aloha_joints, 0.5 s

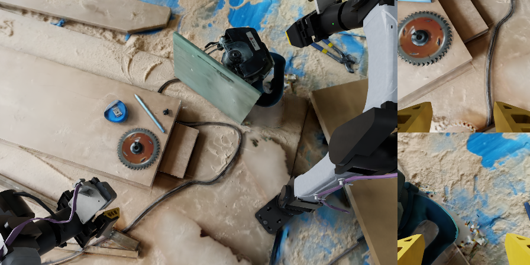R joints -48 103 103 -66 -25 -39, 333 -471 224, 56 1 -83, -4 -100 -4, 66. L joints 9 92 77 -78 37 95, 283 156 178, 5 -60 -80, -99 -10 1, 47. Camera 149 -9 770, 22 -16 -96, -61 -79 -1
[0.162, 1.613, 1.339, -1.357, 0.649, 1.653, 0.51, -0.833, 1.806, 1.806, -1.150, -0.439, -0.681, 0.71]

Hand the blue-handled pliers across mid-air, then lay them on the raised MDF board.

[0.162, 1.613, 1.339, -1.357, 0.649, 1.653, 0.52, -0.991, 1.929, 1.793, -1.053, -0.566, -0.867, 0.70]
